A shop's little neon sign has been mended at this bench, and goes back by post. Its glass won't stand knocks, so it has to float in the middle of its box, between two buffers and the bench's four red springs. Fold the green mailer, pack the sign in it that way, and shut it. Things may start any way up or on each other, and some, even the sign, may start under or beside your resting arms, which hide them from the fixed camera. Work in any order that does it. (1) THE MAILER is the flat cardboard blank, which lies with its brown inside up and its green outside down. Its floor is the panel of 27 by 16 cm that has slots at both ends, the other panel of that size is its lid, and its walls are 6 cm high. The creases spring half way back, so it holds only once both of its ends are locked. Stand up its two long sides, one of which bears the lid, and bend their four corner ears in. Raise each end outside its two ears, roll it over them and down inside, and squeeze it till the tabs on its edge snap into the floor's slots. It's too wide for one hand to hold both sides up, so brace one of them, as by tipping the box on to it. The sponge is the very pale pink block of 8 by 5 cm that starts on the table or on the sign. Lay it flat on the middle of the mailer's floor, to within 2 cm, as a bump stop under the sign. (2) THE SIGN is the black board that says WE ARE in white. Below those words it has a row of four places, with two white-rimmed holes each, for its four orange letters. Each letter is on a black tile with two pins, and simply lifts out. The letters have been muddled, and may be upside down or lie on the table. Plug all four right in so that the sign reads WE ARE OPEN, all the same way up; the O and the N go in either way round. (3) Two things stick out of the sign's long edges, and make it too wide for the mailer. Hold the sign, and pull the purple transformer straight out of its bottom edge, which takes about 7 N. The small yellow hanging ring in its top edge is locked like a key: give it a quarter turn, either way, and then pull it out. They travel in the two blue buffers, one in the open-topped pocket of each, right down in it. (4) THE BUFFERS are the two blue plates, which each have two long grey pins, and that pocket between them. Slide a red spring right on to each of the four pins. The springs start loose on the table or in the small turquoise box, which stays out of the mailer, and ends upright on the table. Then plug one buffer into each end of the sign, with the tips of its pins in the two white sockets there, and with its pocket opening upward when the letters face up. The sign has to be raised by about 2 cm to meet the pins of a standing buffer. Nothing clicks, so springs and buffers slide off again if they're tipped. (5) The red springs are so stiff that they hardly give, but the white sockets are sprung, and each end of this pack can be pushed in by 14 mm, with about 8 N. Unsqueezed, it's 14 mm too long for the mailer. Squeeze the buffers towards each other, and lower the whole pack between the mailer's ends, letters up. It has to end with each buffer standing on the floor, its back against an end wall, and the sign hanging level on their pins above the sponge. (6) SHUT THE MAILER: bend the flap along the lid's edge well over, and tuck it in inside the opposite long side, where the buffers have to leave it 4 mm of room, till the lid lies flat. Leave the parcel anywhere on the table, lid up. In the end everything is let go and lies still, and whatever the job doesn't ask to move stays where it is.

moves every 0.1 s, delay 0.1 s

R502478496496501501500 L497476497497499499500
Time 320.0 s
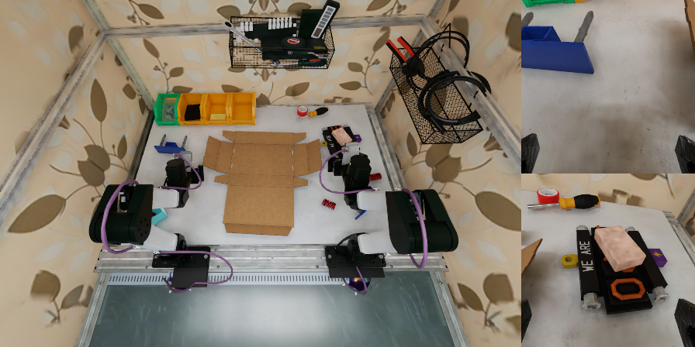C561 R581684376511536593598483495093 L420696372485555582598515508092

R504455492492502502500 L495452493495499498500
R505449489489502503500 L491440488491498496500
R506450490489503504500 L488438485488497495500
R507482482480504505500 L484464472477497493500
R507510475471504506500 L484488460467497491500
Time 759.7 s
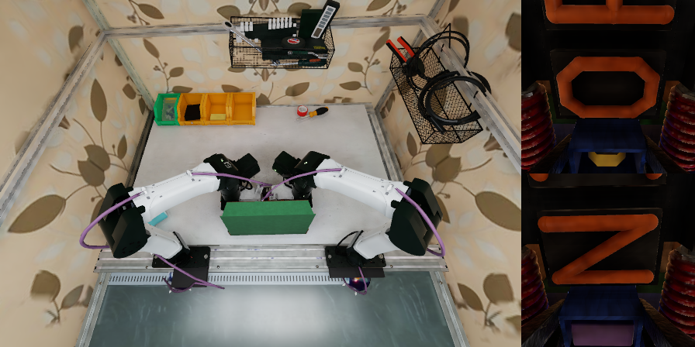C561 R529684323497600500499500600044 L475682321500600499502499400044

R496499502 L511500504502501495490
R496499502 L510500504502501495490
R496499502 L510499504502501495490
R496499502 L510499504502501495490
R496499502 L510499504502501496490
R496499502 L510499504502501496490
R496499502 L510499504502501496490
R496499502 L510499504502501495490
R496499502 L510499504502501495490
R496499502 L510499504502501496490
R496506502 L510506504502501496490
R496513502 L510513504502501495490
R496519502 L510519504502501496490
R496522502501500501490 L509522504502501496490
R497522503 L508521505502501498490
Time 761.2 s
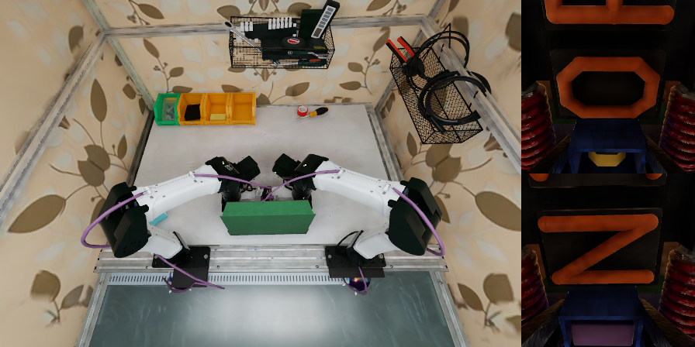C561 R529687322497600500499500600044 L475686321500600499502499400044

R498522503501500499490 L507521505502501499490
R499521503 L505521504502501500490
R500520503501500498490 L504520504
R500514503 L503514504503500500490
R501512503 L502512504
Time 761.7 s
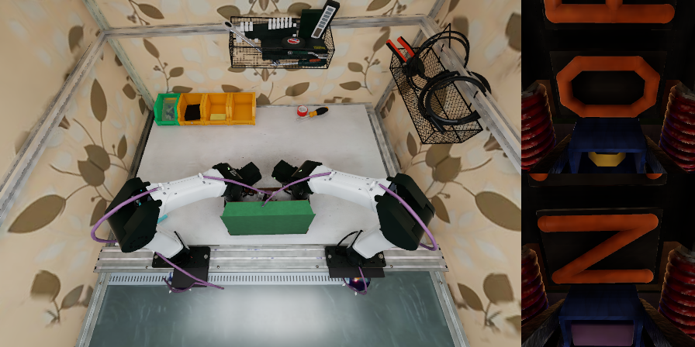C561 R530696322499600498499502600044 L475695321499600498502498400044

R502510503502500498490 L502509504503500501490
R503510503503500498490 L501510504503500501490
R503508503502500497490 L501508504503500502490
R505504504503500498490 L498504505503500501490
R508501505503501498490 L495500506503500501490
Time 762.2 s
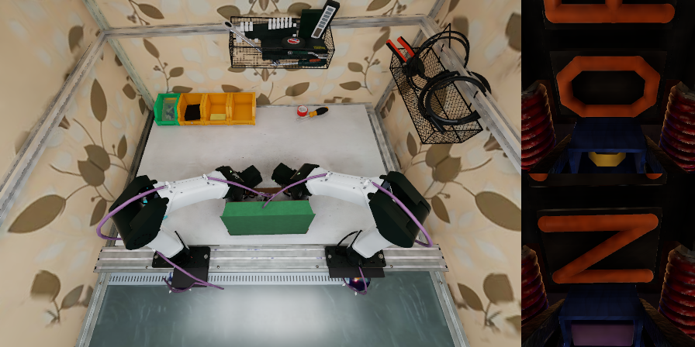C561 R530700322500600498499502600044 L475699321498600497502497400044

R510500505503501498490 L492499505503500501490
R512499504503501498490 L490498505503500501490
R511499504503501498490 L490498505503500501490
R511499503503500498490 L491498505503500501490
R510499503502500497490 L492498504503500502490
R510499503502500497490 L492498504503500502490
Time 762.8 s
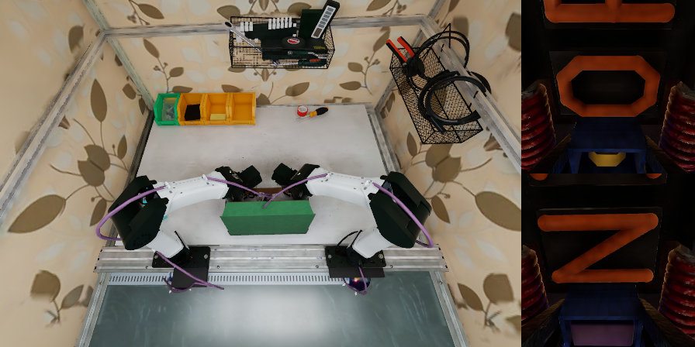C561 R530700322499600498499502600044 L475699321499600497501497400044

R510499503502500497490 L492498505503500502490
R510499503502500497490 L491498505503499502490
R510499503502500497490 L491498505503499502490
R510499503502500497490 L491498505503499502490
R510499503502500497490 L491498505503499502490
R508499502502500497490 L491498505503500502490
R507499501502500498490 L492498504
R506499501 L493498503
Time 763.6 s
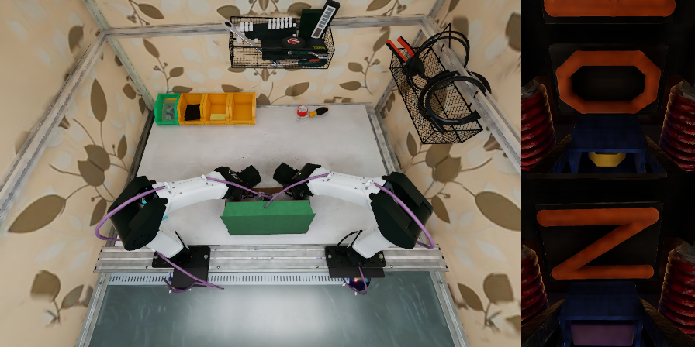C561 R531700322499600498499502600044 L475699321500600498502498400044

R506499501 L493498502
R506499501501500497490 L493498502
R506499500501500497490 L493498502
R506499500501500497490 L493498502
R506499501501500497490 L492498503
R506499501501500497490 L493498503
R506499500501500497490 L494498502
R506499500501500497490 L494498502
R506499500501500497490 L494498502
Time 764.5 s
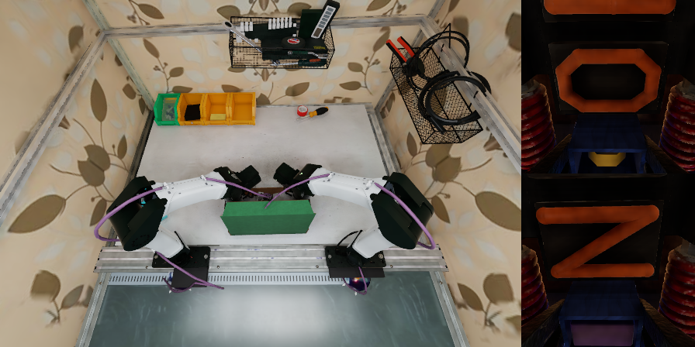C561 R531700322499600499499501600044 L475699321500600499502499400044

R506499500501500497490 L494498502
R506499500501500497490 L494498501
R505499500501500497490 L495498501
R505499500 L495498501
R505499499 L494498501
R505499499 L494498501
R505499499 L494498500
R503501498 L496500499
R500503498 L499503499
R499506497 L500505499
R498508498 L501507500
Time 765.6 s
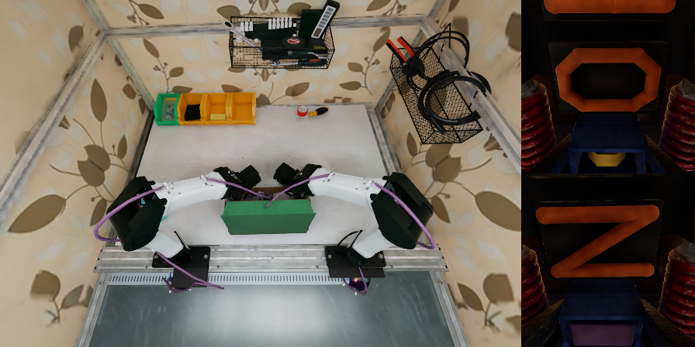C561 R531700323499600500499500600044 L475699322500600500502500400044

R499508498 L499508500
R501509499 L498508500
R504508498499501496490 L495507499499500504490
R507508497499501495490 L491507498499499505490
R507508497499501495514 L492507498499499505514
R507508497499501495511 L492507498499499505511
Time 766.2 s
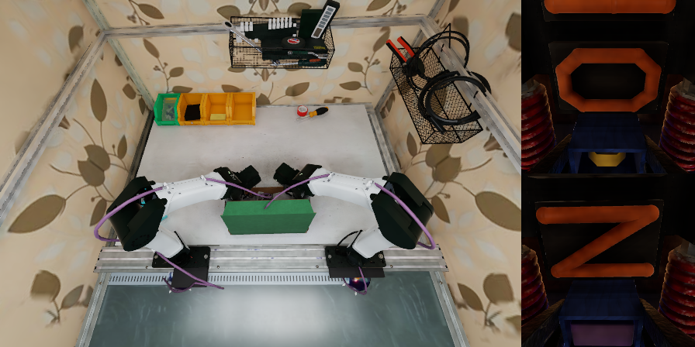C561 R531700323499600500499500600044 L475699322500600500502500400044

R507509497499501495511 L492507498499499505510
R513509492496501492500 L486508495497499508500
R514509491496501492500 L481508492496499510500
R514509491496501492500 L481508493497499510500
R516506490495501491500 L480505492496499511500
R517503490495501490500 L478502491496499512500
R519491490495500490500 L477490491496499512500
R520479490495500490500 L475478491496499512500
R522467489495500490500 L475466492497499512500
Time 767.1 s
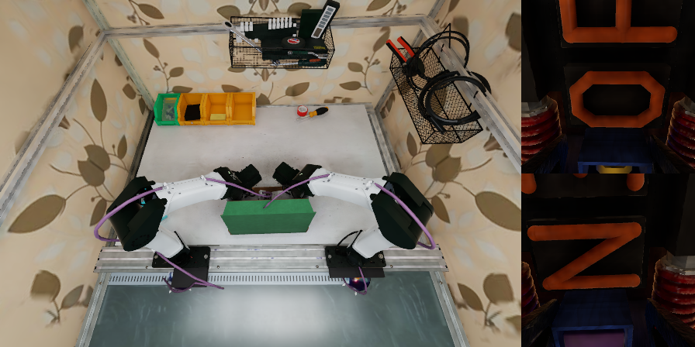C561 R529700325496600503500497600055 L477699323504600501501501400054

R522457490496500490500 L475458493498499511500
R528460490495500495500 L470462494497500506500
R536467489494499499500 L463469494497500501500
R545478488492499504500 L456478495496500495500
R546484487490497509500 L456482496495500490500
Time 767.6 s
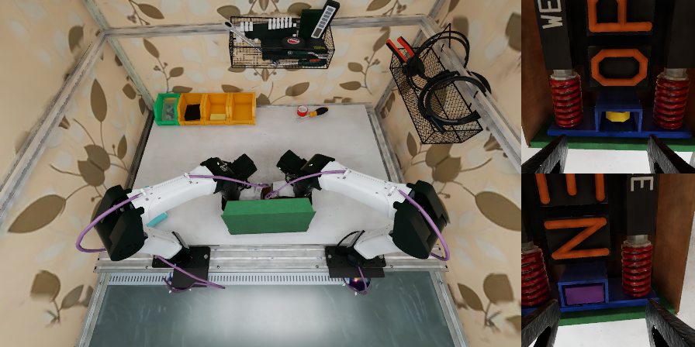C561 R530685329488599509503491600055 L475684325510599505502504400054

R543490483489494512536 L458489493494502488536
R539495479487492514536 L462493491493504486536
R533496478487490516524 L467495489492505484524
R529495477487490518500 L470494488492506482500
R524496475487489518500 L474494486492507482500
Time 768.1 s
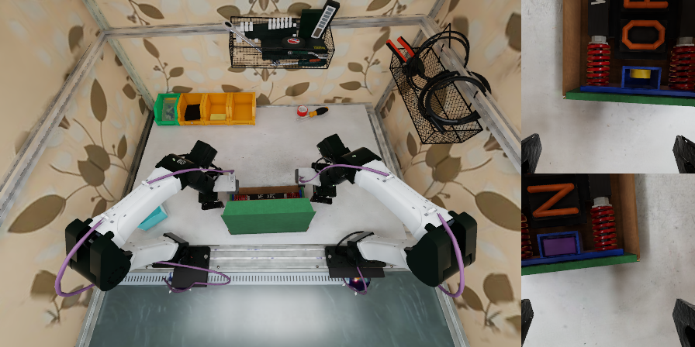C561 R544676335467593514508488599090 L463676330534594509506508400089

R519496473487489519500 L478495484491507483500
R511499470486489515500 L486499480490507487500
R504501468486490512500 L492502478489507490500
R498504467485491508500 L498505477489506494500
R496506469485493506500 L498507478488503497500
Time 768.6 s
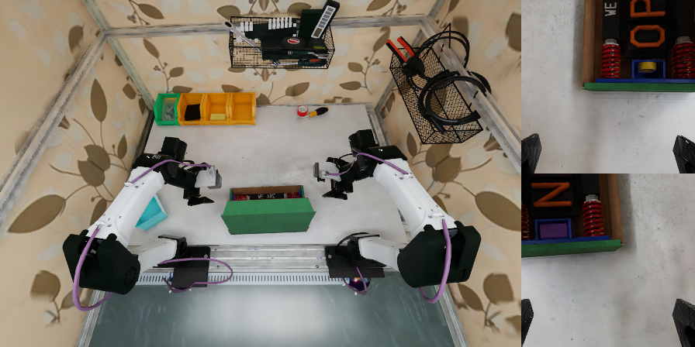C561 R551673337451586515505486599090 L456672332552585510503510401089

R497507470484495504500 L498509479487501499500
R498508471484497502500 L497510480487500501500
R499509471483497502500 L496510480486499501500
R499509472483498501500 L495510480486499501500
R499509472483498501500 L495510480486499501500
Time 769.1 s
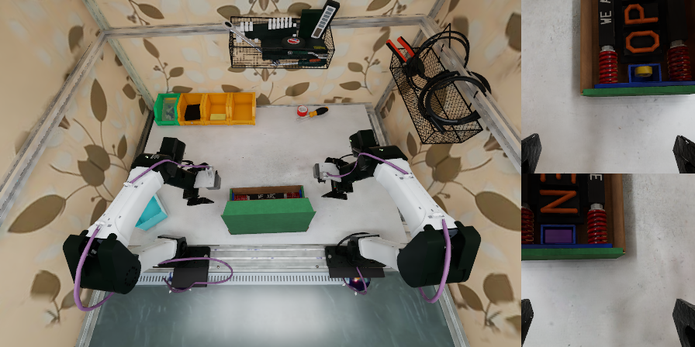C561 R550672336448584514501485599090 L457671332554584509499511401089

R500509472483498501500 L495510481486498502500
R500509472483498501500 L496511481486498502500
R500509472483498501500 L496510482486498502500
R500509472483498501500 L496510482486498502500
R499509473484498501500 L495511481486498502500
R500508474485499501500 L495510482486498502500
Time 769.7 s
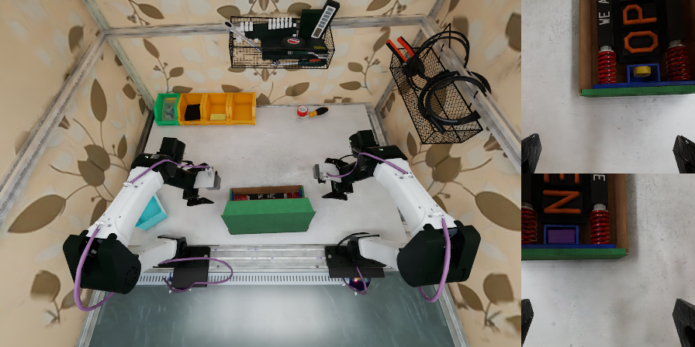C561 R550672335447584512501487599090 L457671332554583509499511401089

R500506476486499501500 L496510482486498502500
R500506476486499501500 L496510481486498502500
R500506476486499501500 L496510482486498502500
R500506476486499501500 L495510482486498502500
R501507476486499500500 L496510482487498502500
R501506478487499500500 L496510482487498502500
R501505479489499500500 L496510482487498502500
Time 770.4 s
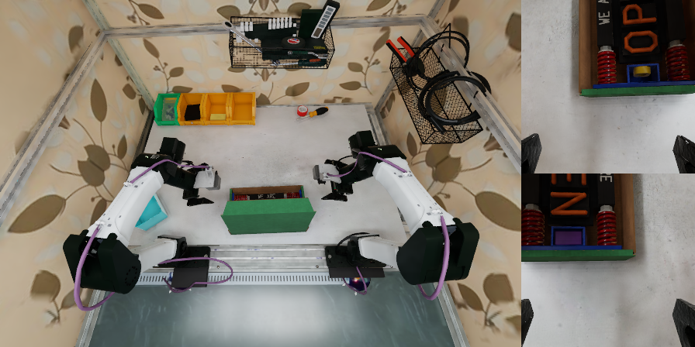C561 R550673334447584509500490599090 L457671332554584509499511401089

R501505480489499500500 L496510482487498502500
R501505481489500500500 L496510482486498502500
R501505481489500500500 L496510482487498502500
R501505481489500500500 L496508485489498501500
R501505481489500500500 L496506487491498501500
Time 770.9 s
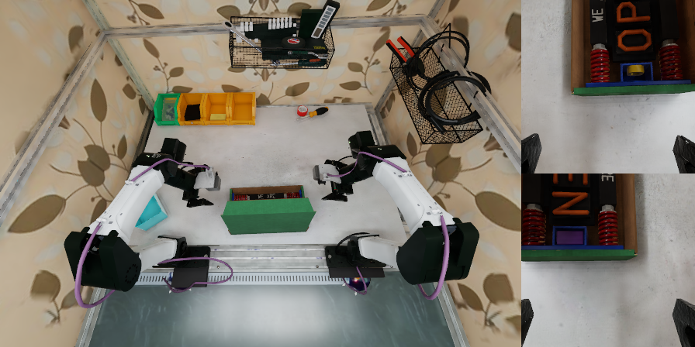C561 R550673334447584509500490599090 L456672330554584505499507400089

R501505481489500500500 L496505488492498501500
R501504482490500500500 L497505488492498501500
R501504484491500500500 L497505489492498501500
R501503488494500500500 L497505489493498501500
R500502491495500500500 L497505489493498501500
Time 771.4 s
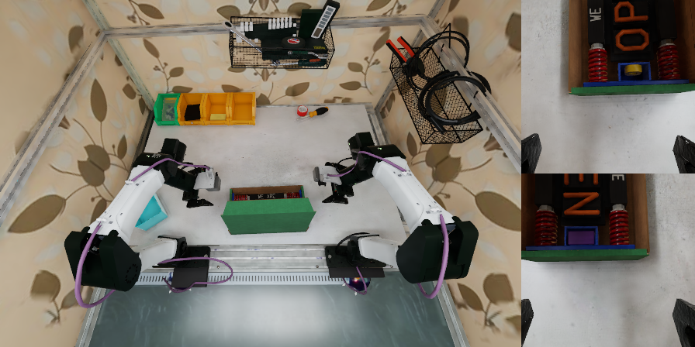C561 R550674331446584504500495600090 L456672330554584505499506400089

R500502492496499500500 L497505489493498501500
R500502493496499500500 L497504489493498501500
R500502493497499500500 L497504490493498501500
R500501493497500500500 L497504490493498501500
R500501493 L497504490493498501500
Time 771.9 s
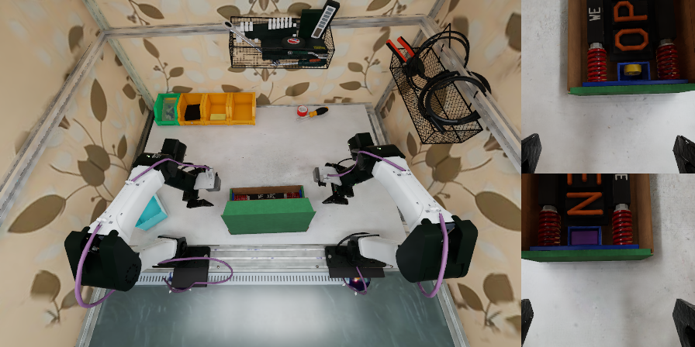C561 R550674331446584503500497600090 L456672330554584504499506400089

R501501493 L497504490493498501500
R501501494 L497504490493498501500
R501501494 L497504491494498501500
R500501494 L497504493495498501500
R500501493 L498503495496499501500
R500501494 L498502497
R500500494 L498502499
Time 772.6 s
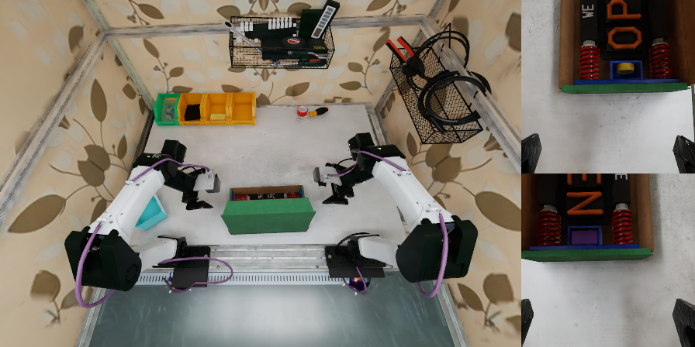C561 R550674331446584503500497600090 L456673328553585501500502400089

R500500494 L499501500
R500500494
R500500494
R500500494
R500500494
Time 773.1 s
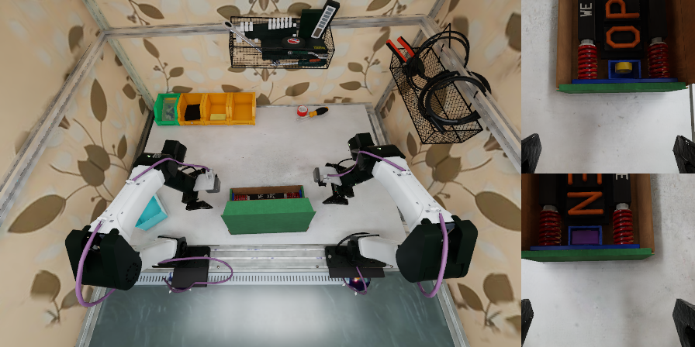C561 R550674330446584502500498600090 L456673327553585501500501400089

R500500495
R500500497
R500500498
hold
hold
R495485483500501494460 L503495506500492500460
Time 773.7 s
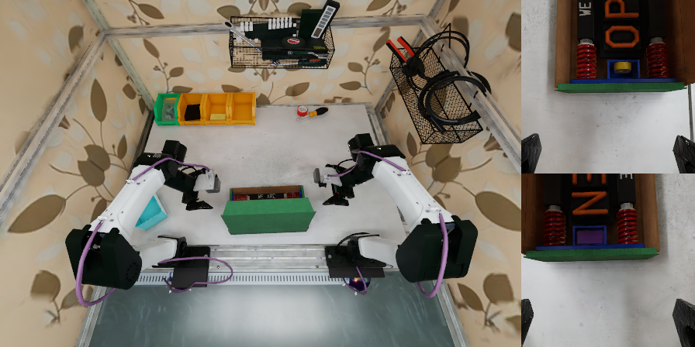C561 R550674329446584501500499600090 L456674327553585500500500400089

R491470467499503488460 L507491511499484499460
R489456454500505483460 L511487515498477498460
R493448451501508479460 L512483520500473498460
R501460448500511482460 L513480524501471498460
R506477443498513485471 L513479527502470498472
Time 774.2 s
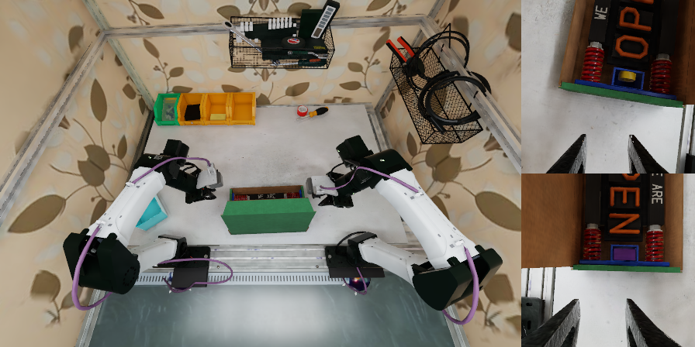C561 R543661315454589500495498600019 L458672328553585504520492402018

R496492454497514489491 L513478530502469498492
R481496469499513492500 L513477531503468498500
R472500505501514494500 L512475532503467498500
R467501535503516496500 L512474532504467498500
R470500562506515499500 L512472533504467497500
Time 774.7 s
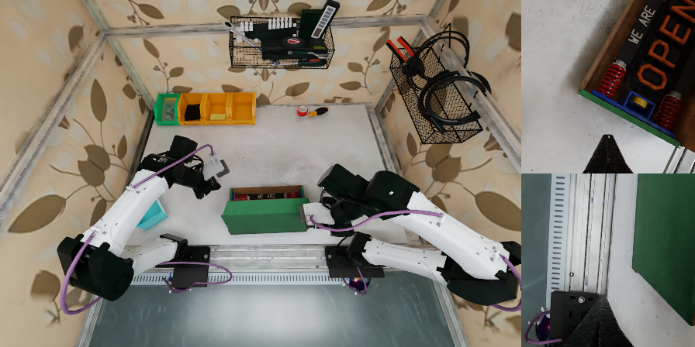C561 R539659295466594492495506600000 L463668334548586516552487415000

R473496573509510503500 L512473533505467497500
R480498574511505506500 L512473533505467497500
R484502571512500506500 L512475533504467497500
R486500551511497506500 L513476531504468497500
R487495535511496506500 L514476530505469497500
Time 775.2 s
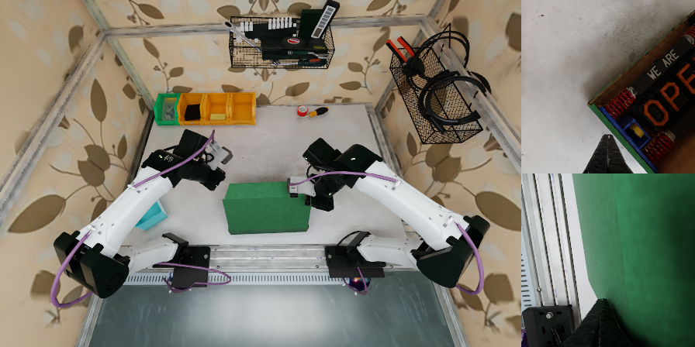C561 R534664316470595494510509599000 L467663340539587529578485439000

R487489522511496506500 L522474526505467497500
R489487517510497506500 L529472524505464496500
R490487516510498505500 L539472517505463496500
R491487516509499504500 L543474510503462496500
R491488515509499504500 L540477505503464497500
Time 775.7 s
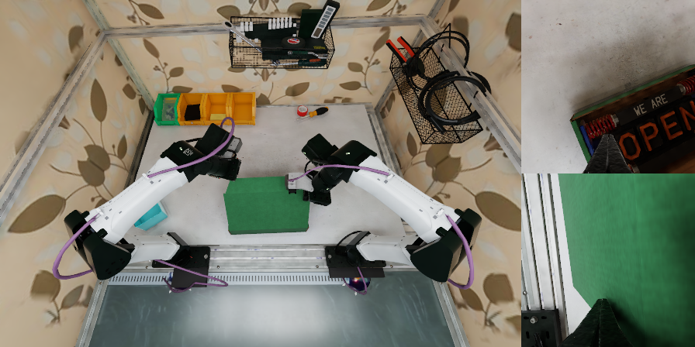C561 R533666319469595495507508599000 L479657344528588538593484467000

R491488515509499504500 L536479504503465497500
R491488515509499504500 L522483505504471498500
R491488515509499504500 L511485506504477498500
R491488515509500504500 L501487507505484499500
R491488515509500504500 L497488508506490499500
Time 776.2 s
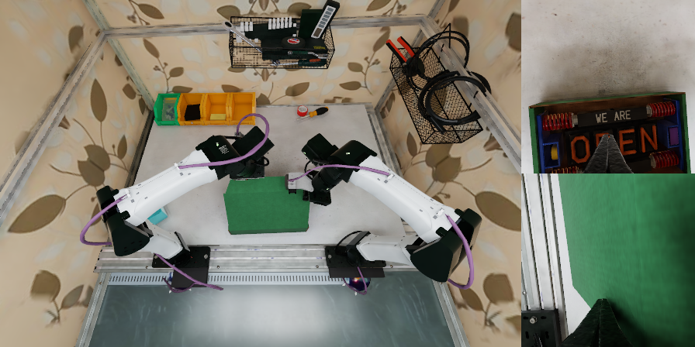C561 R533666319469595495507508599000 L493654342517589542599483496000

R491488515509500504500 L498488508507494499500
R492488515509500504500 L500490508506496499500
R492488515509500504500 L501490507506497499500
R493489514508500504500 L501490507506498500500
R494490512507500503500 L501489507507499500500
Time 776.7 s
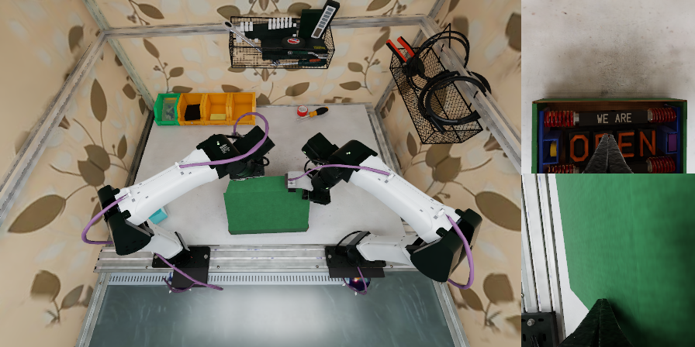C561 R533665320468595496507506600000 L492653342514589543599483502000

R495491511507500503500 L501489508507499500500
R495491511506500502500 L502489508507499499500
R495491510506500502500 L502489508507499499500
R495491510506500502500 L502489508507499499500
R495492510506500502500 L502489508507499499500
R496492510506500502500 L502489508507499499500
R496492510506500502500 L502489508507499499500
R496492510506500502500 L502489508507499499500
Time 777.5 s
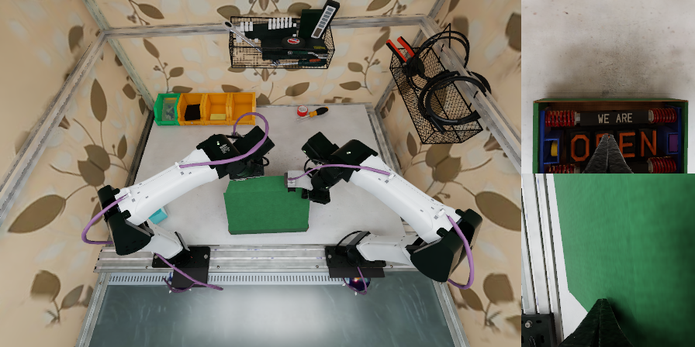C561 R532665320467594497507505600000 L492653342514589543599484503000

R496492509506500502500 L502490507506499499500
R496492509506500502500 L503490506505500498500
R496493509505500502500 L504491504504500498500
R497494508505500501500 L505493503503501498500
R497494508505500501500 L505494502503501498500
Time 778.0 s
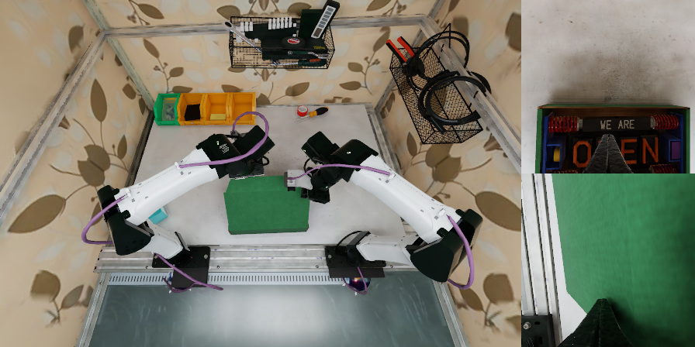C561 R532664321467594498507504600000 L491652344512588546599485504000

R497494507505500501500 L505494502502501498500
R498495507504500501500 L505495502502501498500
R498495507504500501500 L504495502502501498500
R498495508505500501500 L504496501
R498495507505500501500 L504496501
R498495507504500501500 L504496501
R498495507504500501500 L504496501
R498495507504500501500 L504496501
R498495507504500501500 L504496501
R498495507504500501500 L503496501
R498495506504500501500 L501497501
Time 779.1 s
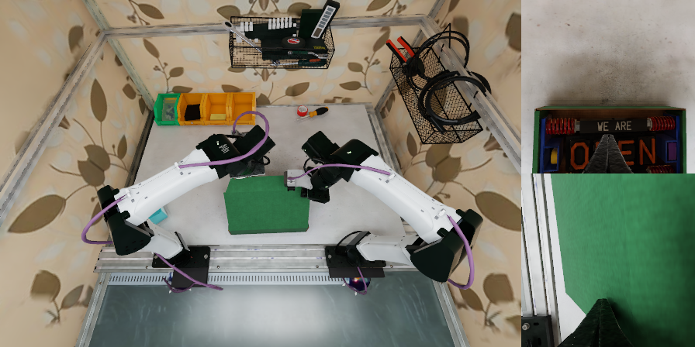C561 R531664321466594499507504600000 L492652344513587548599484503000

R499497505503500500500 L501497501
R500499503 L500497501
R501500502 L500497501
R502500502 L500497501
R501500502 L500497501
R502500502 L500497501
R502500502 L500498501
R502500501 L500498501
R502501501 L500498500
R502500501
R502500501
R502501501 L500508493501500500500
R502501501 L500518486502500500500
R502500501 L498525485497500500500
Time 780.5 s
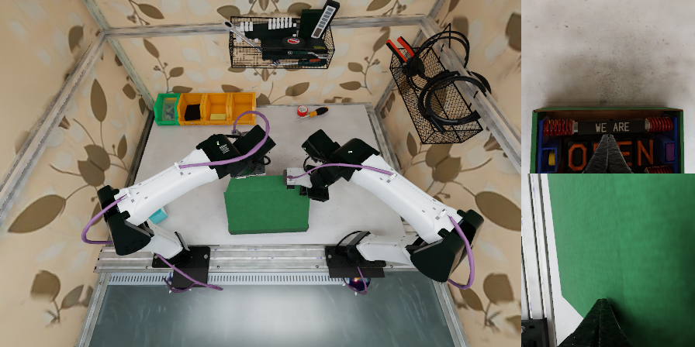C561 R531663322465594501506502600000 L493652344514586549598483502000

R502500501 L494530488491500501500
R502500501 L495528494487500501500
R502500501 L495532494483501501500
R502500501 L495538489480502503500
R501500501 L495543485478504504500
